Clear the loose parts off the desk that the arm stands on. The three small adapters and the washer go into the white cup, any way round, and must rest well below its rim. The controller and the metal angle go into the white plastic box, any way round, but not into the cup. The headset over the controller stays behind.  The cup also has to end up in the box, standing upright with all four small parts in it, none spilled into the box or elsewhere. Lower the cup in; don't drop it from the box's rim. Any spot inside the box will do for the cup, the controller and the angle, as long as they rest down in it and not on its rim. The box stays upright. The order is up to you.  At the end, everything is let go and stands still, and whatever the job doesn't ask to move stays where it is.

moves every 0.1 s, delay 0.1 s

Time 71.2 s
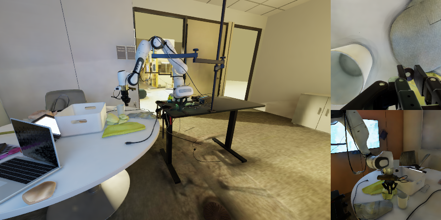C517 R392579559501599512580506440017e476434566

R453480520491509500490
R457488515491508501490
R465494508492506501490
R472496504493505500490
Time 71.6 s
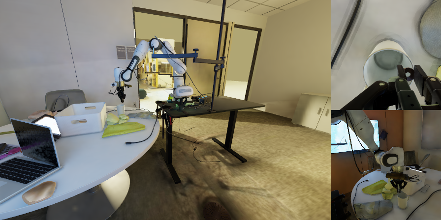C517 R380575568500600505575504433017e473437573

R481496498495503500490
R488494494496502499490
R494493491496501499490
R496492490497501499490
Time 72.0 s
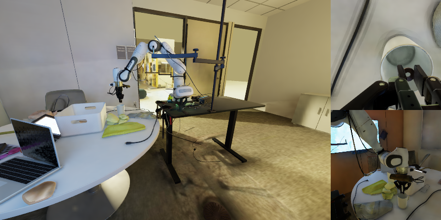C517 R376576570500600503573502432017e470439575

R497491491497501500490
R498491493497501500490
R499492494
R500494497
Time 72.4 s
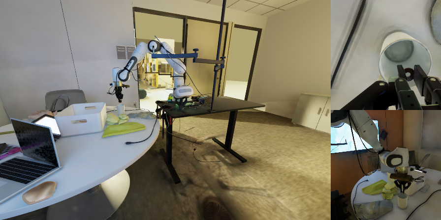C517 R375575568500600501573501432017e470440574

R501495499
R502496500
R502497500
R503498500
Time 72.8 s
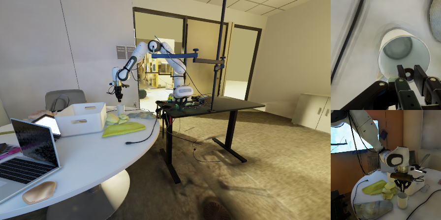C517 R375574568500600500573500431017e470439575

R503498500
R503499500
R503500501
R503500501
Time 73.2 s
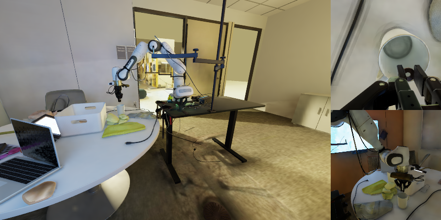C517 R375574567500600500573500431017e470439575

R503501501
R502500500
hold
hold
hold
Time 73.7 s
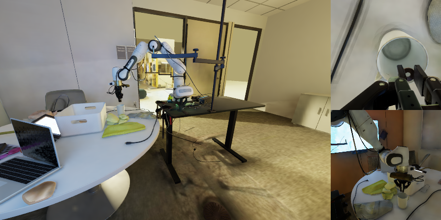C517 R375574568500600500573500431017e471439575

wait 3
R499511501
R499521501
R498534502
R496544502
R495547502
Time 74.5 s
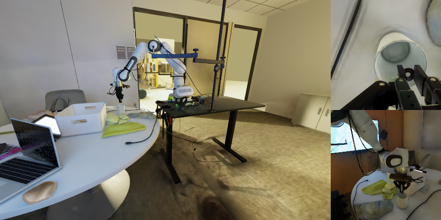C517 R377578568501600500573500431017e469441575

R493546502
R491538501
R488530501
R487520500
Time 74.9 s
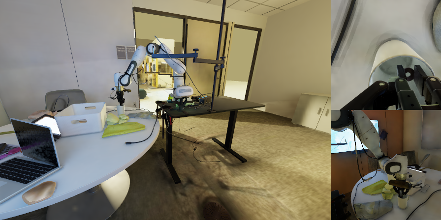C517 R379589568501600500573500431017e466446574

R486513500
R487509500
R488508500
R489508500
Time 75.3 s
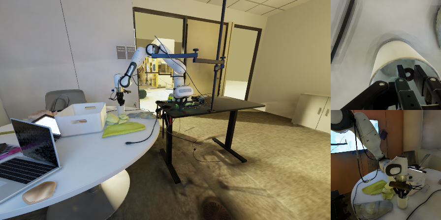C517 R378590568501600500573500431017e465448574

R489508500
R490508500
R493507500
R496504500
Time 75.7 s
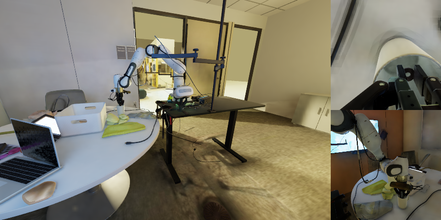C517 R376592568500600500573500431017e464449574

R498501500
hold
R501497500
R502498500
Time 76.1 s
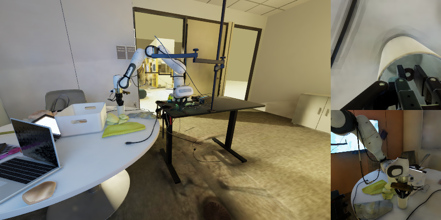C517 R375593568500600500573501431017e463450574

R503498500
R503498500
R503498500
R503498500
R503498500
R503498500
R503498500
R503498500
R503498500
R503498500
R502498500
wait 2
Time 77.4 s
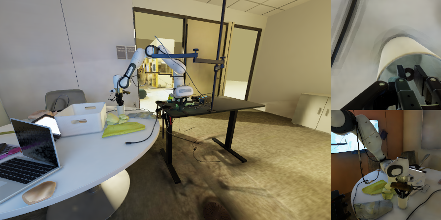C517 R375592568500600500573500431017e463450574

hold
hold
hold
R500492500500500499514
R500482500500500500512
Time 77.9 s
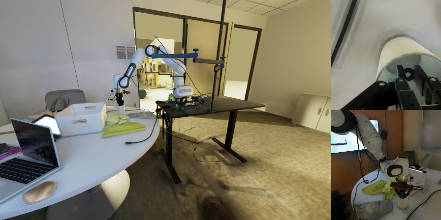C517 R375592568500600500573500431017e464449574

R503462497502501501512
R507445495505501502505
R521439483514502509500
R535439474523503515500
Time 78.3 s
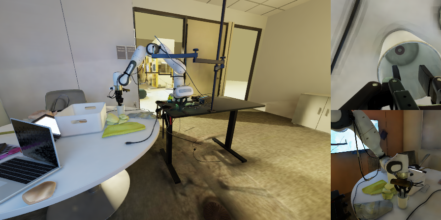C517 R374581567496600503573505432030e470442570

R546451465529503520500
R541468469522503516500
R541477470520503517500
R525485486514503514500
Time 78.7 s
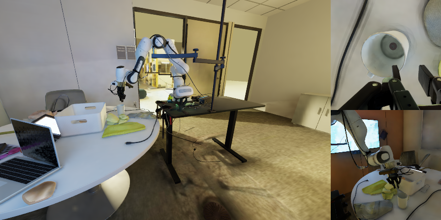C517 R387569555481594528569533436030e483431555

R526482486518502517500
R519484489514501515500
R528478478519501519500
R541471469521500522500
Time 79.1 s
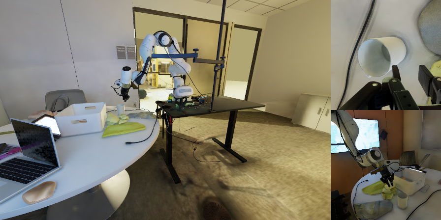C517 R396566551470585543563552442030e495428543

R554464463525499525500
R563460460523498524500
R567456462520496523500
R567453469514495520500
